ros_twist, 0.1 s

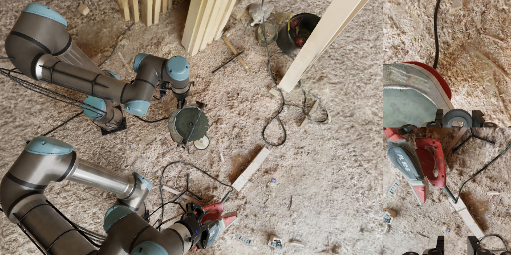R 377 -344 438, 49 -2 -87, 3 100 -1, 30. L 432 148 276, 0 -1 -100, 40 92 -1, 36. Camera 370 -195 1172, 7 22 -97, 95 -30 0

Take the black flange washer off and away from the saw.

right_twist: {linear: {x: 0.000, y: 0.000, z: 0.000}, angular: {x: 0.00, y: 0.00, z: 0.00}}
right_gripper: {position: 0.030}
left_twist: {linear: {x: 0.000, y: 0.000, z: 0.000}, angular: {x: 0.00, y: 0.00, z: 0.00}}
left_gripper: {position: 0.025}
